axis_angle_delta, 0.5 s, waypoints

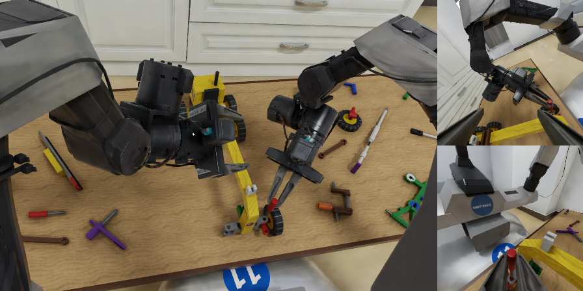R 215 -46 415, -66 57 -50, 65 76 2, 12. L 273 31 533, 22 -85 -48, -91 0 -42, 76. Camera -39 181 992, 54 -20 -81, -19 -97 12

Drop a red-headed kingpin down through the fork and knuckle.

right position: 0.0 0.1 -1.2; rotation: -0.26 0.87 -0.42 1.0; gripper: 0.0
left position: 0.0 0.0 0.0; gripper: 7.7
